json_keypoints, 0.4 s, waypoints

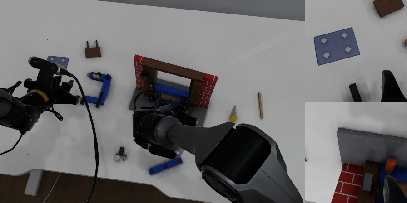R 331 -38 61, 49 -29 -82, 18 96 -23, 19. L 376 277 71, 72 -11 -69, -20 -98 -5, 28. Camera 5 -17 886, 39 5 -92, 13 -99 0
{"right": {"points": [272.1, -3.3, 159.8, 327.6, -56.6, 65.6, 334.6, -19.0, 56.7]}, "left": {"points": [290.1, 290.5, 153.9, 371.3, 253.5, 70.1, 381.2, 300.8, 72.7]}}

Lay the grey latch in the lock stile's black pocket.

{"right": {"points": [272.0, -3.3, 159.5, 327.6, -56.7, 65.4, 334.6, -18.9, 56.4]}, "left": {"points": [279.9, 312.0, 142.6, 359.3, 298.2, 50.4, 352.6, 346.7, 50.4]}}
